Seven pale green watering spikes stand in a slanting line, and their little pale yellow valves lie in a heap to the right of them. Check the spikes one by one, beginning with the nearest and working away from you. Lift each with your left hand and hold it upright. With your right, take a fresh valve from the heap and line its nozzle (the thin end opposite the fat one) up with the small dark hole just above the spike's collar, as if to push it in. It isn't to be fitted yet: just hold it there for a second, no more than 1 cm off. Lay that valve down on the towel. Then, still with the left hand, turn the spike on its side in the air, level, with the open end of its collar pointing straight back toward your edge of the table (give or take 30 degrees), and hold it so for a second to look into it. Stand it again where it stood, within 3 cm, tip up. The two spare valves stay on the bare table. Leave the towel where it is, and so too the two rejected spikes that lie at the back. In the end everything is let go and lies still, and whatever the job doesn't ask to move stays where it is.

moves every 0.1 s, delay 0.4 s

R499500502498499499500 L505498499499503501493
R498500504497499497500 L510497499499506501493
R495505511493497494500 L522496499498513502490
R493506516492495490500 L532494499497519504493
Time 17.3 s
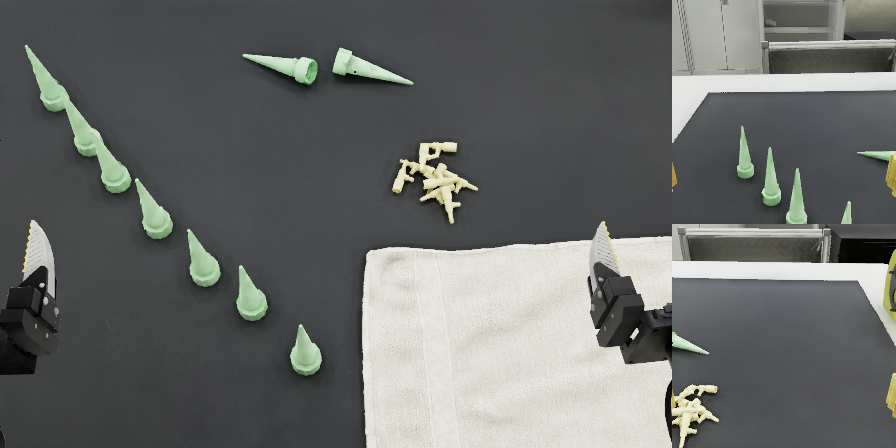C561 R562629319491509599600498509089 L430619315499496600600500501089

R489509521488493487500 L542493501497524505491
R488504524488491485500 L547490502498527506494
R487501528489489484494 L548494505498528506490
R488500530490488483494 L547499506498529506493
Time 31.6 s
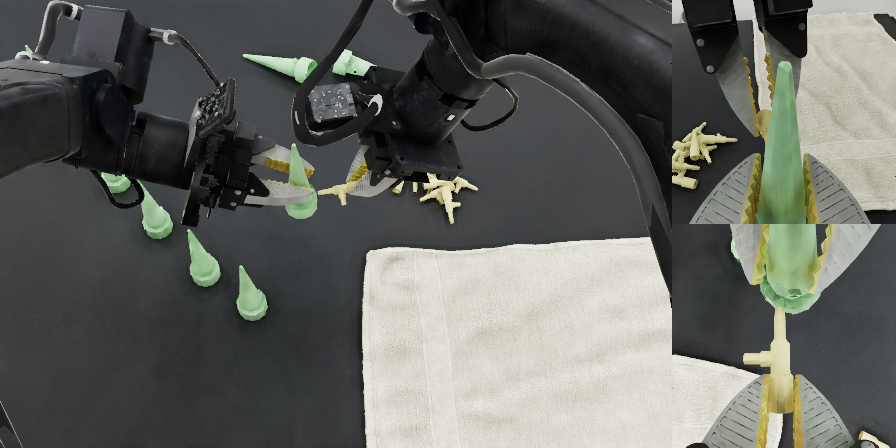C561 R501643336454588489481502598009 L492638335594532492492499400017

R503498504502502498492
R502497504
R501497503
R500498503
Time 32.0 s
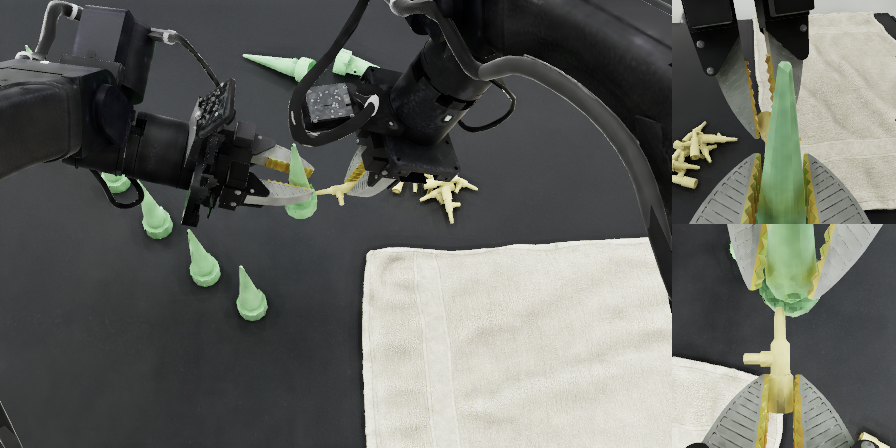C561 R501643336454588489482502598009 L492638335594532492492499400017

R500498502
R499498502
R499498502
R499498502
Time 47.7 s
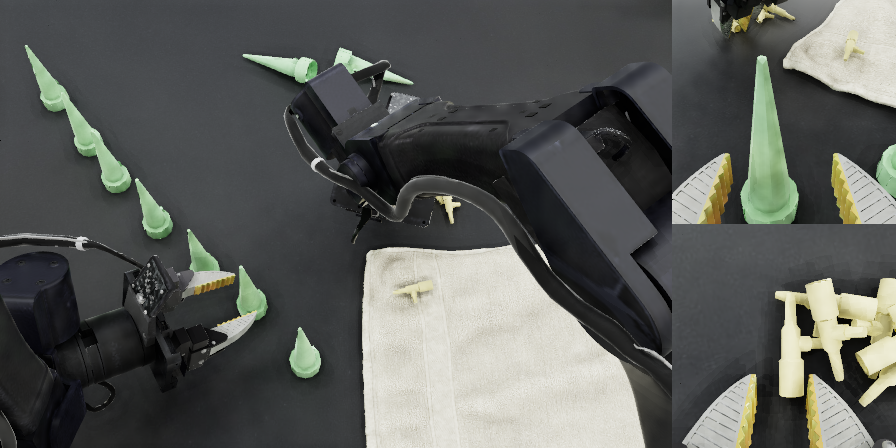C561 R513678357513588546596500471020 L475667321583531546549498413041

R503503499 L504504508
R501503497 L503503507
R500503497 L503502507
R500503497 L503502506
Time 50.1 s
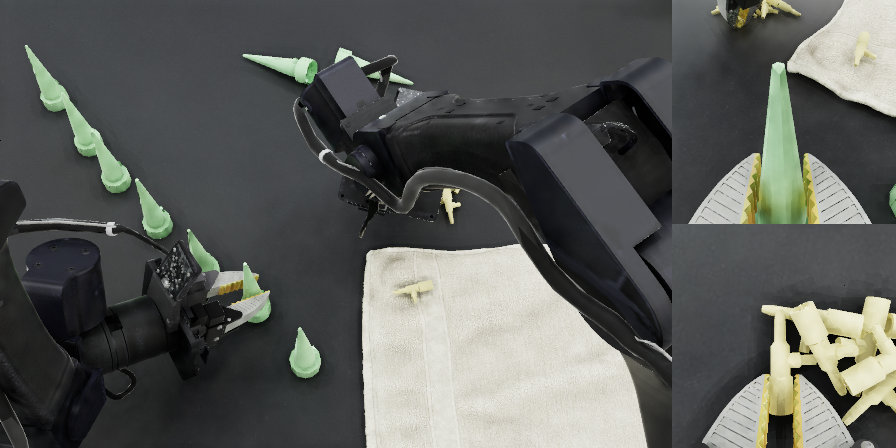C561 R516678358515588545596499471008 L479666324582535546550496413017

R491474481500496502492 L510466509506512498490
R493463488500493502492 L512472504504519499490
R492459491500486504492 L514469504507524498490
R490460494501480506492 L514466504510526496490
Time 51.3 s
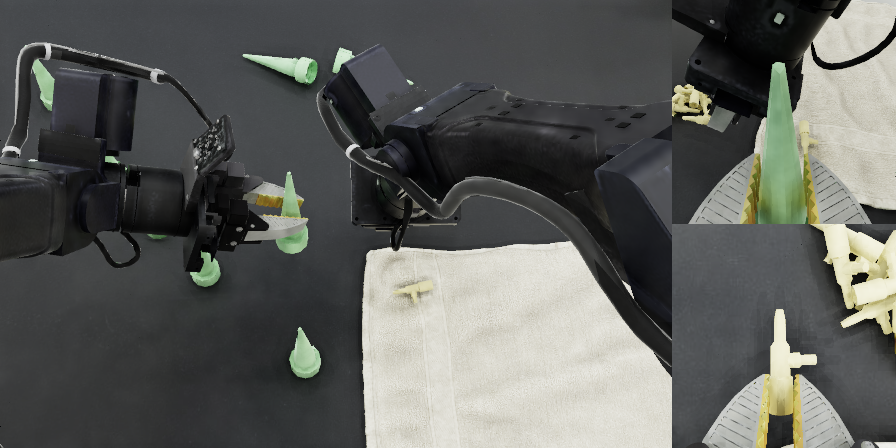C561 R513671347495594534600504503009 L490645331593537506511487401017

R493471490509470508492 L507486508517518489490
R493470491511471508492 L507489507517515489490
R493470491512471508492 L505491504514510491490
R493470491513471508492 L504493503511506492490
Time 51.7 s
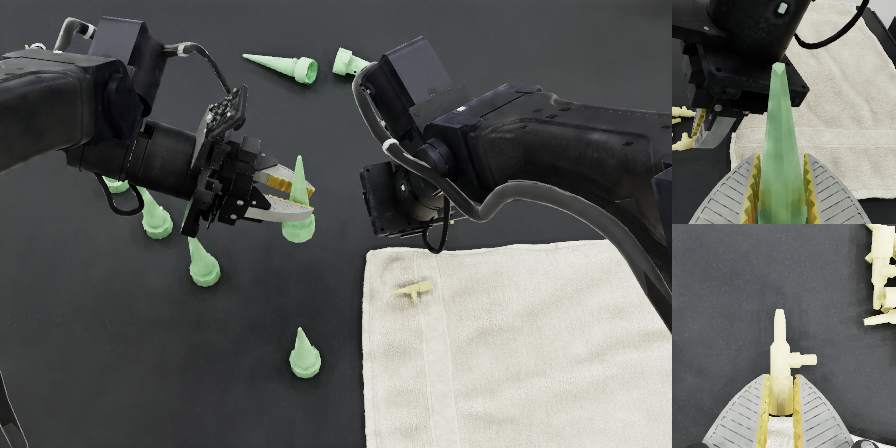C561 R512668344479593530595511530009 L492642332592537483489483402017

R493469491514472508492 L503494501507503494490
R493469491515472509492 L502494500504501495490
R493469491517472509492 L502494500502500495490
R493469490518473509492 L502494500501500496490
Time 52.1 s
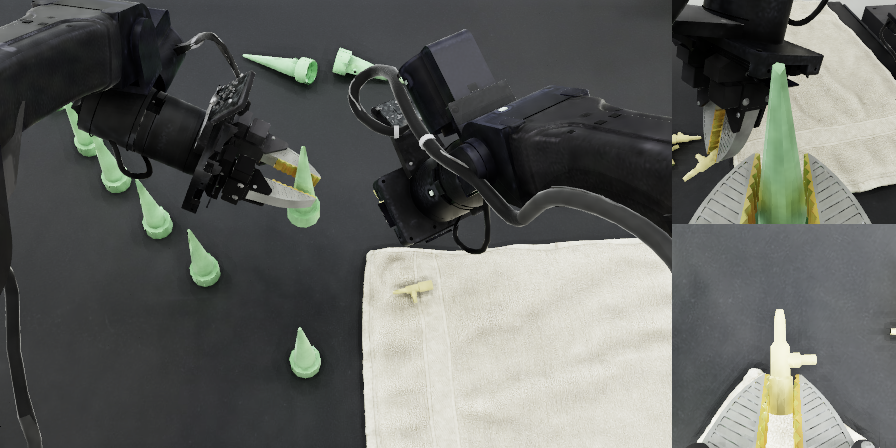C561 R512663341464590526582517555009 L493640334590535474475493404017

R493470489518474509492 L502495500501500496490
R493471490518476509492 L502496500
R495475492516481507492 L501497500
R495477492514483506492
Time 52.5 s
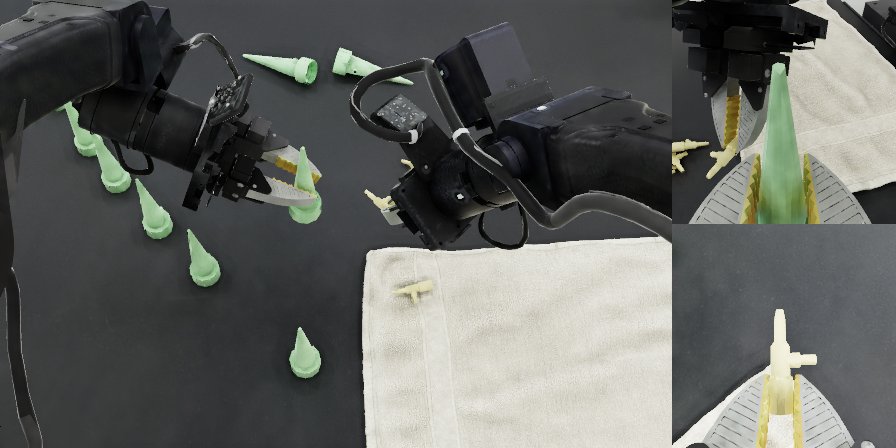C561 R510658338450584523564517575008 L493640334590534474473498404017

R496477493514485505492
R497477494514486506492
R498478494513488505492
R498479494513489505492
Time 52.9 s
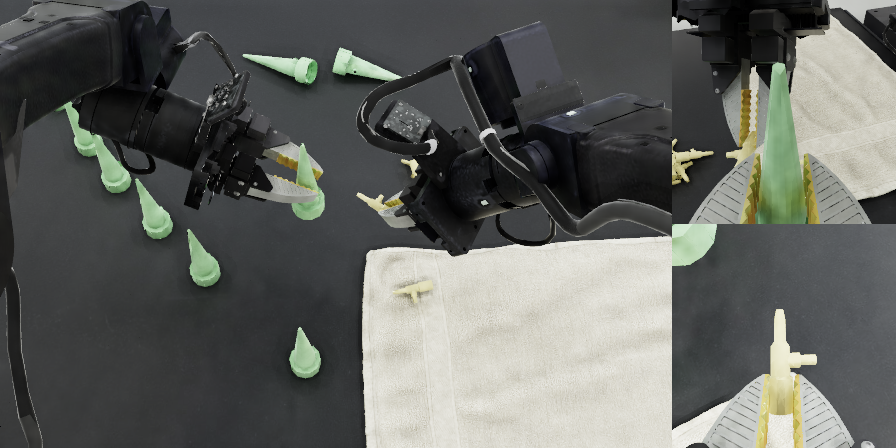C561 R509654336439577520545513588008 L494639334591532474473500404017

R497479494513489505492
R498482495511492504492
R499484496509495503492
R500486497507497502492
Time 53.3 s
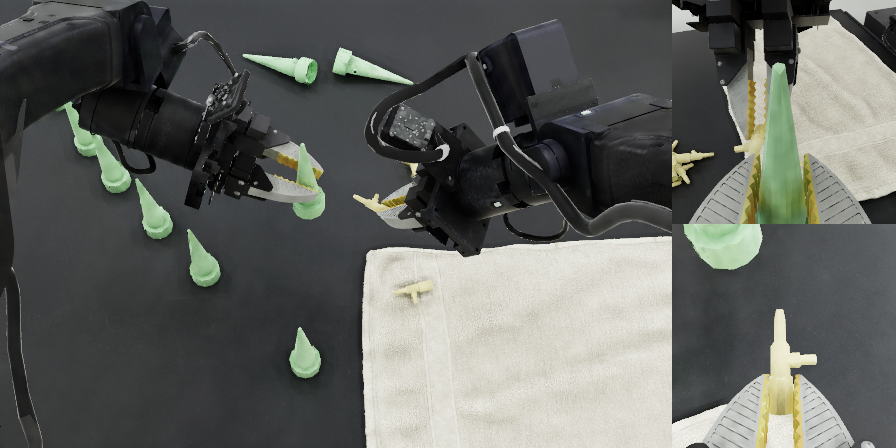C561 R509651334433572518533508594008 L494639334591531474473500404017

R500486498507499501492
R500487499506499501492
R500487499506500501492
R500490500505500501492
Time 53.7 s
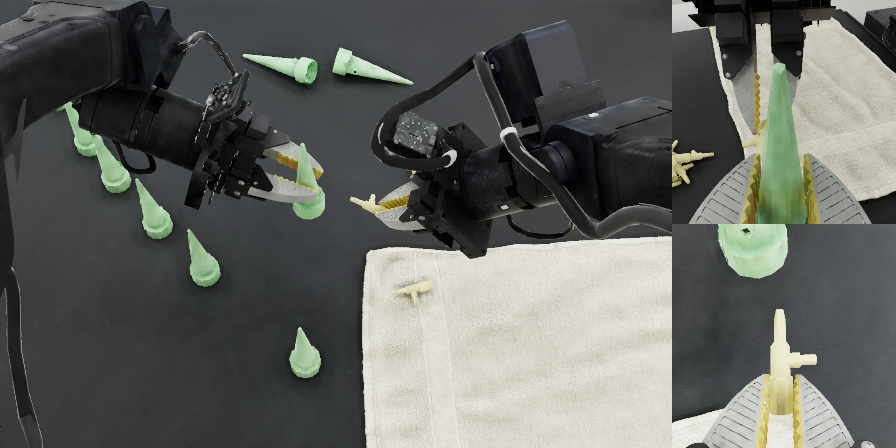C561 R508650333430569516526504596008 L494639334591531474473500404017

R500495499
hold
hold
hold
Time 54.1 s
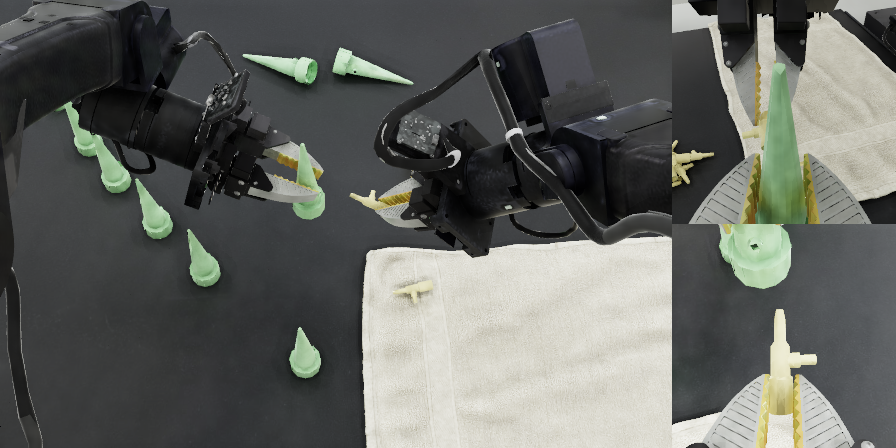C561 R508647333429567519526500597008 L494639334591531474473500404017

hold
R500499500499500497492
R499498499498501494492
R498496498496502487492
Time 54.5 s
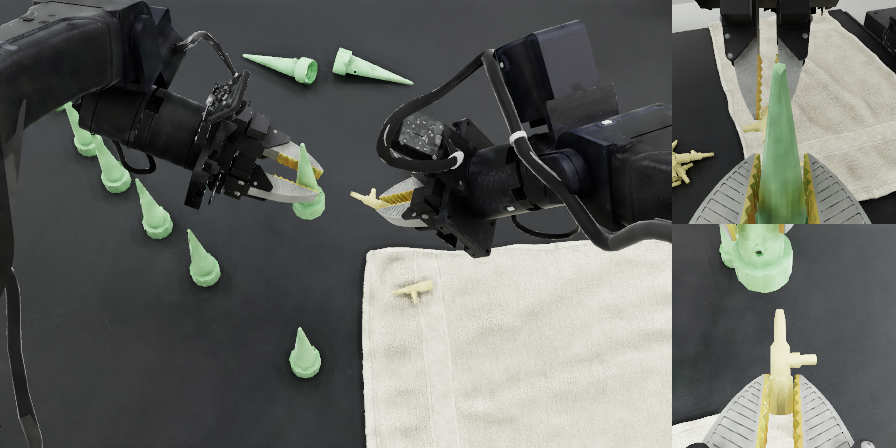C561 R508646333428567519526499597008 L494639334591531474473500404017

R495489502497503482492
R491485506498503479492
R490486509498505478492
R491492511499505484492
R493501512499505489492
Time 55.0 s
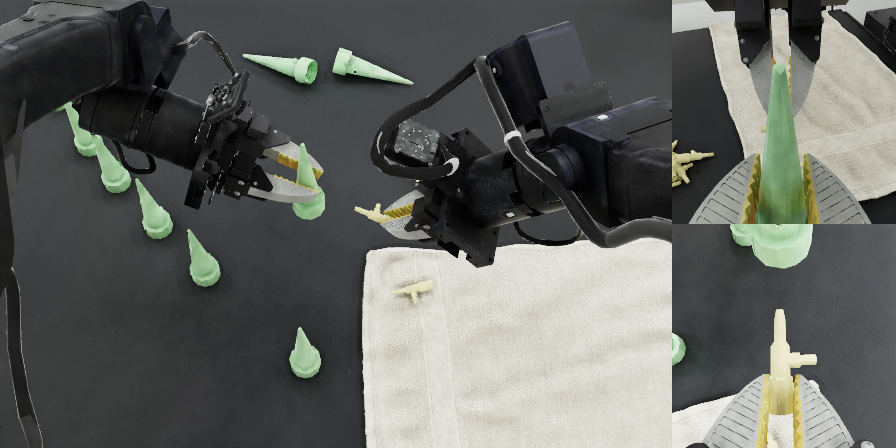C561 R509648329434574515526504597008 L494639334591531474473500404017

R494506510498505492492
R492505508498504493492
R491502507499503495492
R494502507499502496492
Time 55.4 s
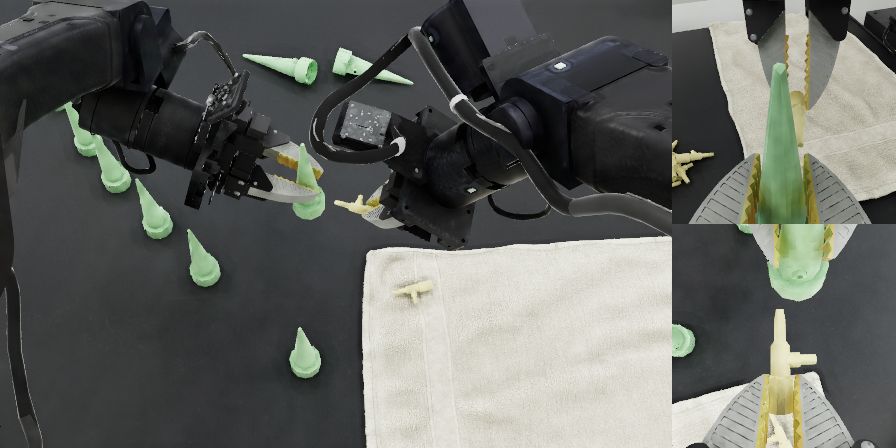C561 R505642329448584514526500596008 L494639334591531474473500404017

R496502506499502497492
R496503505499502497492
R496503504499502497492
R496502504499501498492
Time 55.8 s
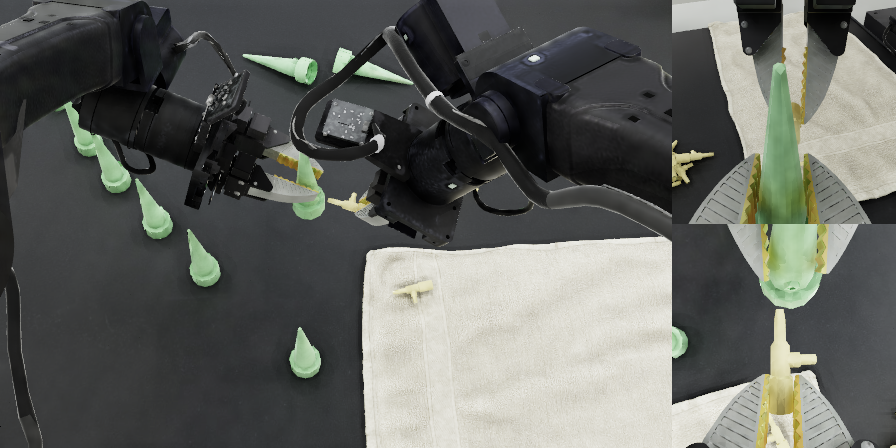C561 R504643330452586515528500596008 L494639334591531474473500404017

R497502505
R498502504
R498502502
hold
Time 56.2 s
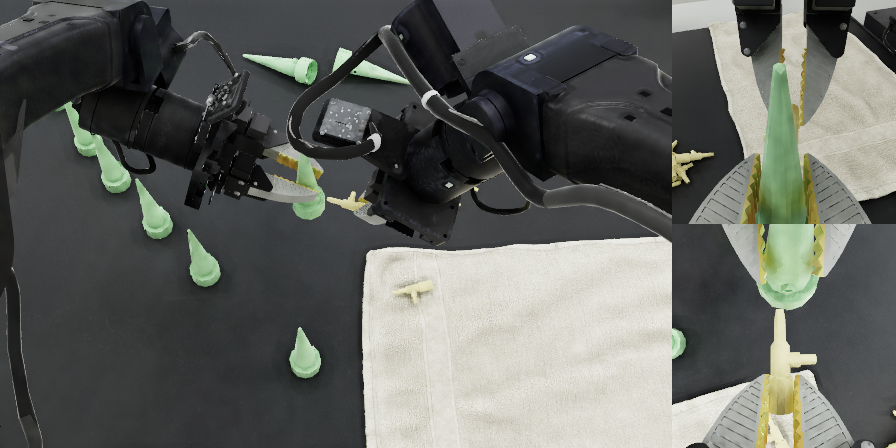C561 R503643331453587515529499596008 L494639334591531474473500404017

hold
hold
hold
hold
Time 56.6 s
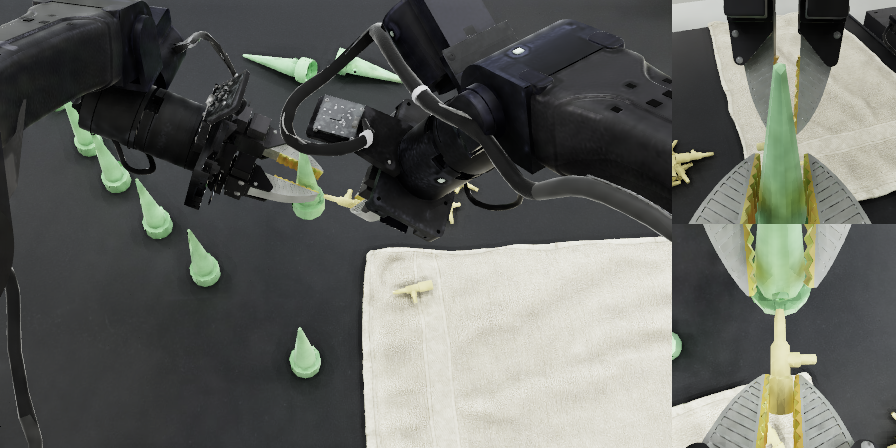C561 R502644331454588515530499596008 L494639334591532474473500404017

hold
hold
hold
hold
hold
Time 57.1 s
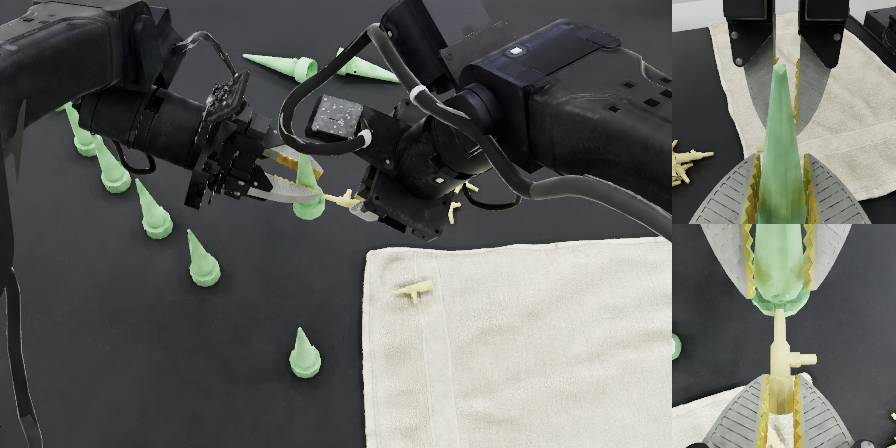C561 R502644332454588515530499595008 L494639334591532474473500404017

hold
hold
hold
hold
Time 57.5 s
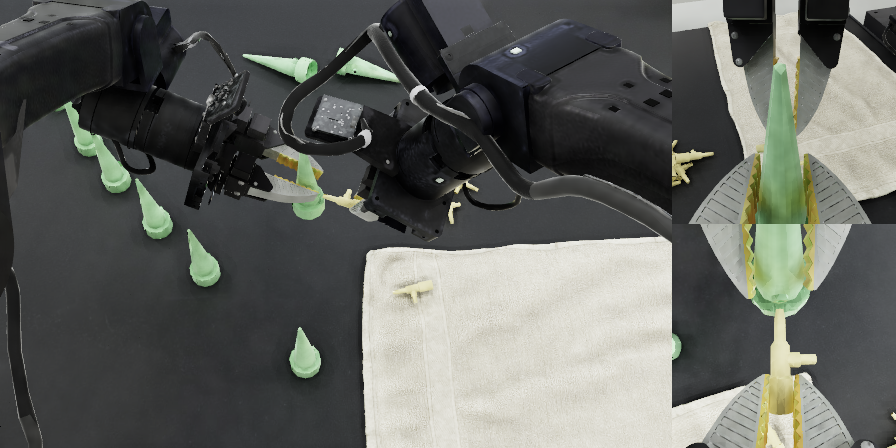C561 R502644332454588515530499595008 L494639334591532474473500404017

R505500498
R510500496
R522504492499500499492
R533509488
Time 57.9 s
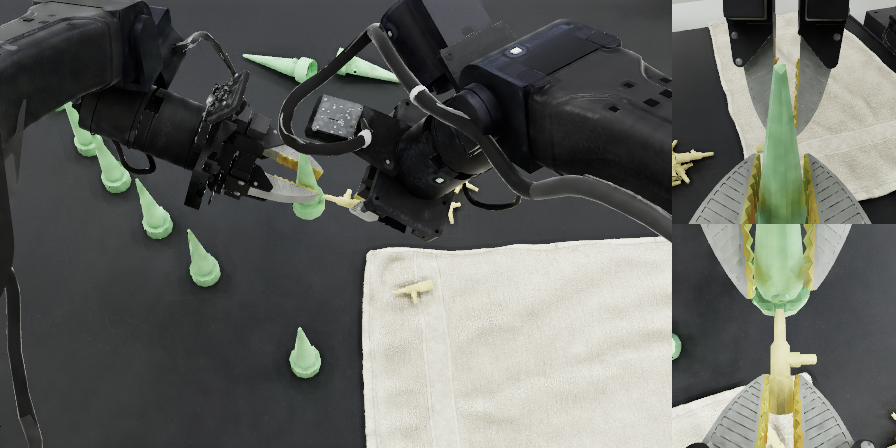C561 R502644332454588515530499595008 L494639334591532474473500404017

R541515485
R541517483500499499492
R538519484
R537519486502497500492
R537520485502497500492
R536519485501496500492
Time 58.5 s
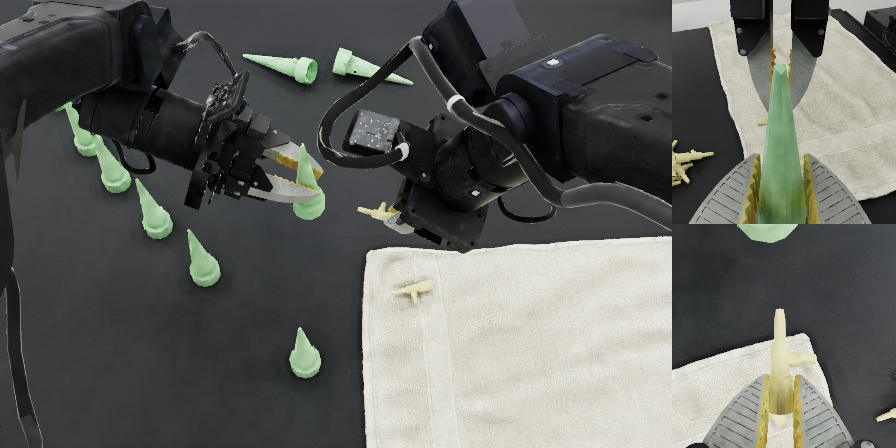C561 R512648329458590513532501595008 L494639334591532474473500404017

R535520485501496501492
R535520485501496501492
R526526486502496502492
R518531489502496502492
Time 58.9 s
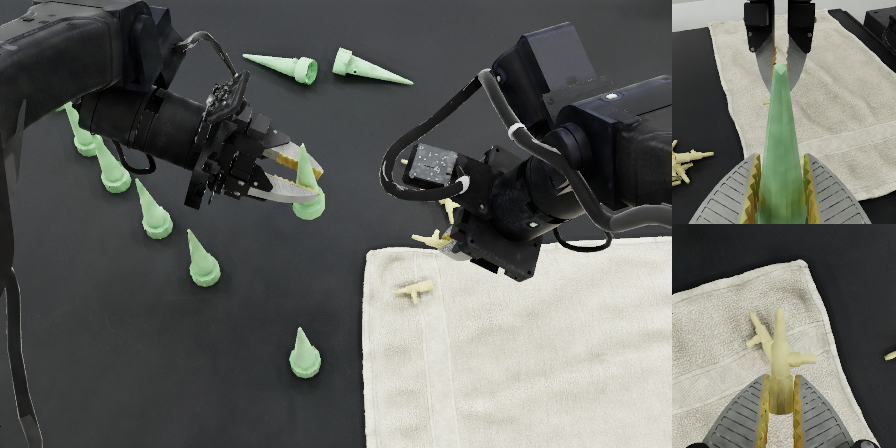C561 R525656326460591512533501595008 L494639334591532474473500404017

R509533489501497502492
R505536488498498502492
R502527488497498502492
R502518488497499502492
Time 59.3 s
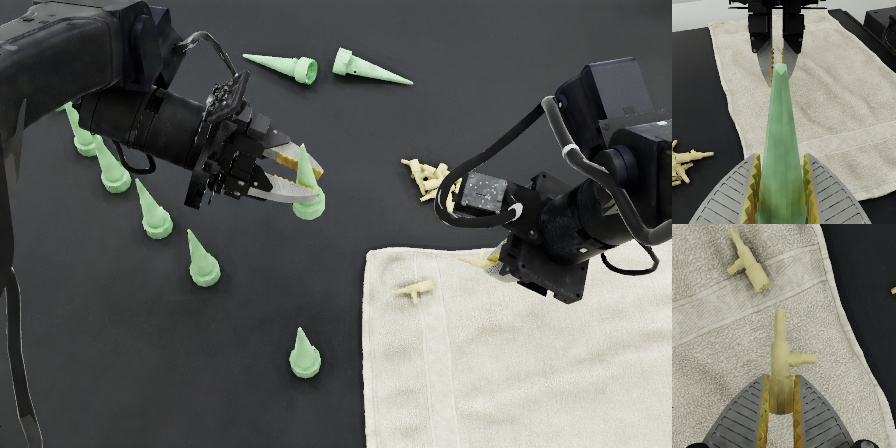C561 R535663325461591513532500595008 L494639334591532474473500404017

R502509490
R502507491
R502506491
R502506491
